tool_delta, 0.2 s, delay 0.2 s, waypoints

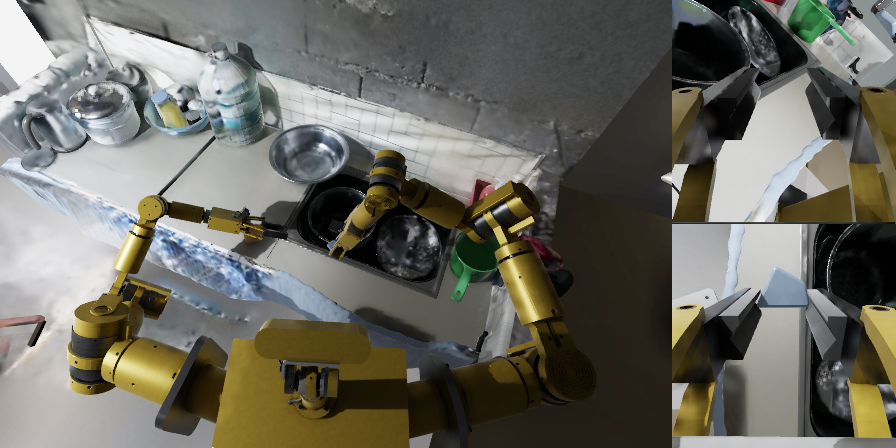R 12 962 535, -23 95 23, 39 -13 91, 35. L -156 1039 628, 94 33 -3, 17 -56 -81, 36. Camera 1330, 1 84 54, 100 -1 0

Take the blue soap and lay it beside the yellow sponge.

R501497499499500500496 L535579552481484457501
